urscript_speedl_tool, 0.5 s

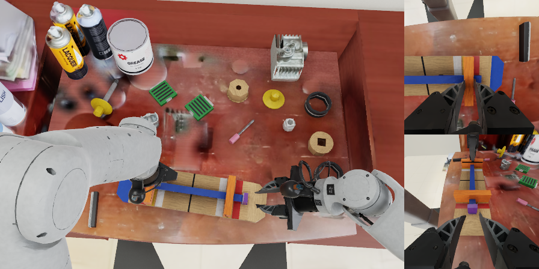R 140 903 196, -72 68 11, 15 1 99, 34. L -130 913 240, 0 100 1, -99 0 15, 19. Camera 972, 0 93 38, 100 0 0

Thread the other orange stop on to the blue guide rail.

speedl(in_tool([0.000, 0.000, 0.000, 0.00, 0.00, 0.00]), a=5) # right
rq_move(149) # right
speedl(in_tool([0.001, -0.010, 0.000, 0.00, 0.00, 0.00]), a=5) # left
rq_move(197) # left
